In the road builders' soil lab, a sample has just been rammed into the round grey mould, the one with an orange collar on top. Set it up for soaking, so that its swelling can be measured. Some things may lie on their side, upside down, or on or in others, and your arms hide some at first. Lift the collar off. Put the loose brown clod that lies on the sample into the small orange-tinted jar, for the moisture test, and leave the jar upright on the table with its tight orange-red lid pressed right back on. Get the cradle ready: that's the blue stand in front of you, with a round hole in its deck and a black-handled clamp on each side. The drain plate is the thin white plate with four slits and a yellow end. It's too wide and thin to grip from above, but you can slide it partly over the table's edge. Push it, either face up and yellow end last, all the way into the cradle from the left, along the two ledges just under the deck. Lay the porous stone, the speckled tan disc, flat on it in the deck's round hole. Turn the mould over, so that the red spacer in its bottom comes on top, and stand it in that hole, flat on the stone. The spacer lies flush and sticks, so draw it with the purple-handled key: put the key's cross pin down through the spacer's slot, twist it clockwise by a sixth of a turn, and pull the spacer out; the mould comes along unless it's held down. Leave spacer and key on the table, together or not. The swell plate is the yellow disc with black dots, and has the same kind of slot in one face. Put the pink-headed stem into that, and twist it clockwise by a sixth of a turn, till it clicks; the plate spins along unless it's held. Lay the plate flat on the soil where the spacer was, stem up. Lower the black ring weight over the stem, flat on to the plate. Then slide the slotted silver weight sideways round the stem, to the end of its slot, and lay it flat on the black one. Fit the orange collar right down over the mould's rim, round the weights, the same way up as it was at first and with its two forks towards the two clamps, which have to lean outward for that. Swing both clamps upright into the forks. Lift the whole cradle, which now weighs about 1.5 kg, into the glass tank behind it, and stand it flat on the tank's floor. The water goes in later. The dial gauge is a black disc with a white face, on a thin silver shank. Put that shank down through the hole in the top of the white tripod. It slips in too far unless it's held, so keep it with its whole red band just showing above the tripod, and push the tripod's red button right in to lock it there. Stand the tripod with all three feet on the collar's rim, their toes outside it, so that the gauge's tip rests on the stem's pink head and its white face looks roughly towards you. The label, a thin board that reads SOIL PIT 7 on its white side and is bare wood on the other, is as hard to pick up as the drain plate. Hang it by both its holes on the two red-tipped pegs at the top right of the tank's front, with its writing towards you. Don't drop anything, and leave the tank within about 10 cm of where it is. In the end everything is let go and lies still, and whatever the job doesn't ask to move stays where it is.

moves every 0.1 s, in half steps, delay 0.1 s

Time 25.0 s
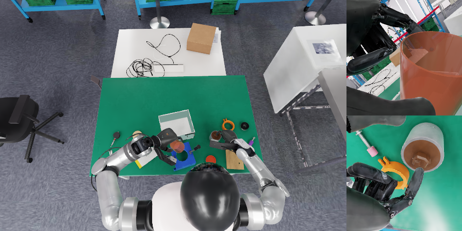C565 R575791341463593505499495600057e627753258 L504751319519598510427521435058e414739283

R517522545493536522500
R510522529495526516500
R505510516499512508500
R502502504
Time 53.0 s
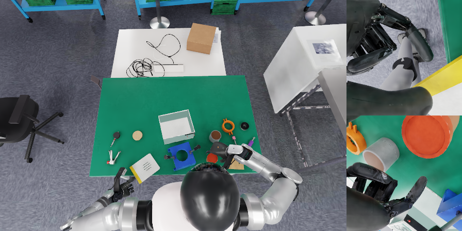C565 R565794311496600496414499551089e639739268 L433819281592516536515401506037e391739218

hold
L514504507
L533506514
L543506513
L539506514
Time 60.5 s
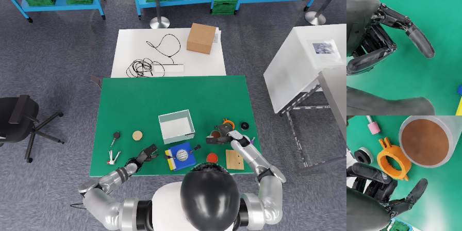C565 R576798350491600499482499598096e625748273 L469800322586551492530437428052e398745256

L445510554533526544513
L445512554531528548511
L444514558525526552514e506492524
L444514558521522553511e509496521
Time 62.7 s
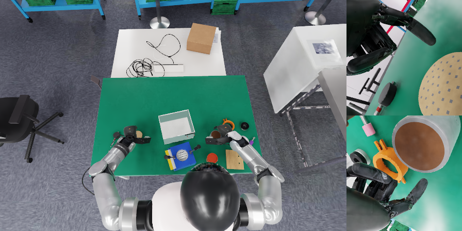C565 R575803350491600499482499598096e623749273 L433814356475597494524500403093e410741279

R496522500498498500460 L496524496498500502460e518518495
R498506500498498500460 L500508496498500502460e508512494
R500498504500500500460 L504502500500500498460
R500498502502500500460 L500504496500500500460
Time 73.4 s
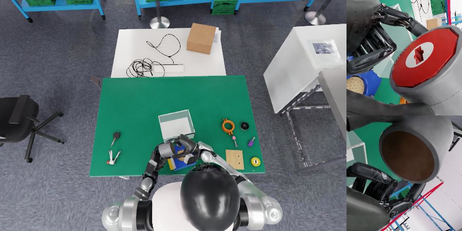C565 R497743311407525472462446575071e589761266 L488747308592467523518482403070e434765219

hold
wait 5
R498498500500500500534
R496496504500500500534
R498496502500500500526
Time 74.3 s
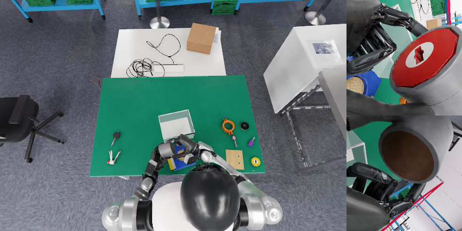C565 R497743311407525472462446575082e589761266 L488747308591467524519482403070e434765219

R500500504500500500506
R525496510
R547492517
R576506525505504488500
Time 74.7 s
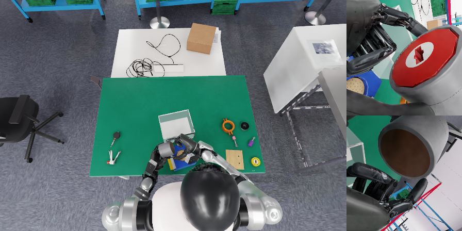C565 R500741312407524470462446575095e591761266 L488747308591467524519482403069e434765219

R592522526509506479500
R606542529512508469495
R610556527514508463495
R614562527516508461494 L508498501503506518490
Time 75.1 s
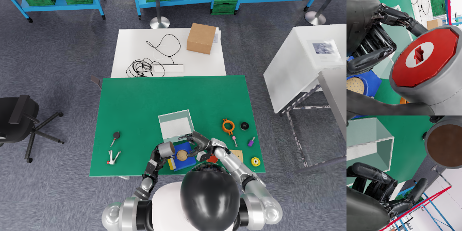C565 R518746316412540475456448573095e606759266 L488747308591467524519482403069e434765220

R614562525518508461500 L514498503508510534490
R614560525518508461494 L518502505513516547490
R614560525516508461500e588452494 L524508506512518555490
R614562525516508461494e582448495 L525518508514518559490
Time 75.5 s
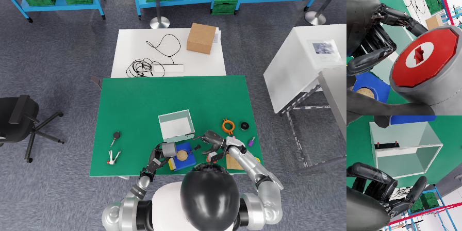C565 R540758320425564485446453569087e624752265 L491748309599491515514491401069e427764224

R616562525515508459500 L525524508514520559490
R616562525515508459494 L525534510514520559490
R614560523516508461500 L525536510514520559490
R614560523516508461494 L525544508514518559490
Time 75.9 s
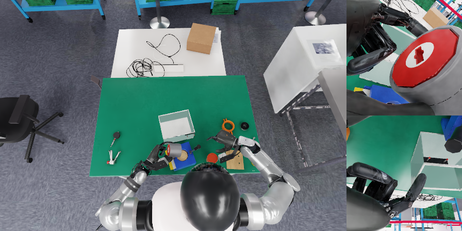C565 R562771325445583496437461567078e638743263 L497754310594533502500503400069e418762235

R614562521516508461500 L523546509516518557490
R616562521516508461494e538456494 L525552510514520557490
R613562519514508461500e534458496 L525554512514518557490
R618558523516508461495 L525554512514518557490
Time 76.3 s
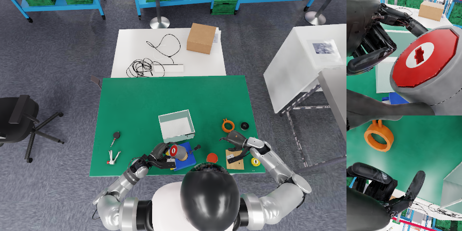C565 R584783329469595509430472566068e645736261 L502765312571570495483509402069e414759248

R616556523516508461500 L527554510514520559490
R614558521514508461494 L527552512514520557490
R613560519514506463500 L529550512514518557490
R613560519516506463494 L527544512513518553490
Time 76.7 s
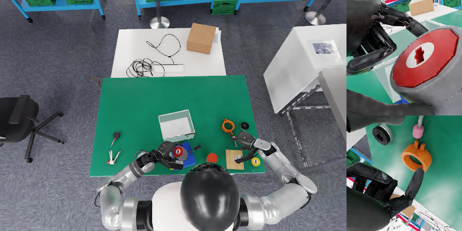C565 R607795333497598520427484567059e648732260 L507778313534594494466506406069e418757262

R614558521516508461500e501494510 L527536510513518547490
R603552519514508465500e495498514 L519526509510512535490
R597546520514506467500 L516516505508508524490
R571536515510504475500 L506508506505504512490
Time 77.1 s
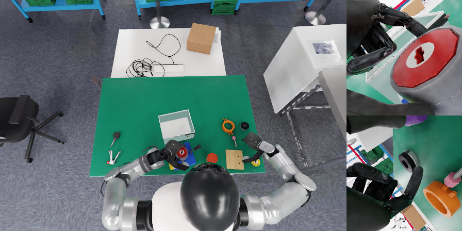C565 R629807337523592530427496569054e647732262 L511785315504600499455501411069e426754273

R547526509507504484500 L502502504
R524510506504502494500 Le508506494
R510502503 Le507508492
R504498504
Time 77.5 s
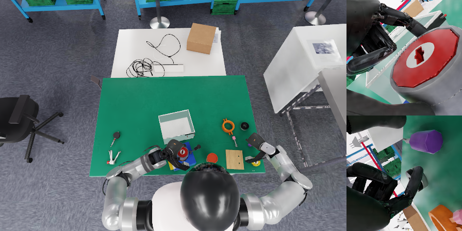C565 R637811338532589533428500570054e645734263 L512785315500600501454501411069e428754274

hold
hold
hold
hold
hold
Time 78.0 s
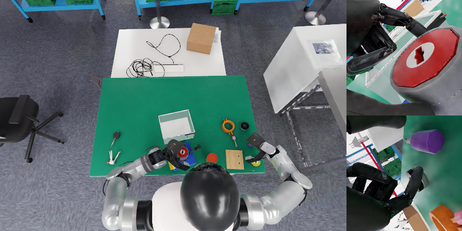C565 R637811338532589533428500570054e645734263 L512785315500600501454501411069e428754273

hold
hold
R506516508 L500508498
R513532513 L502518498498498500490
R511538515 L502524496
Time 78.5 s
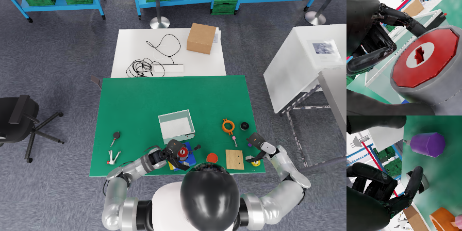C565 R639813339532588534428500570054e643736265 L512786315500600501454501411069e428755273

R509536515 L502522498
R505520510500500500460 L500518498
R498506504500500500460 L500516498
R500500500500500498477 L500510498
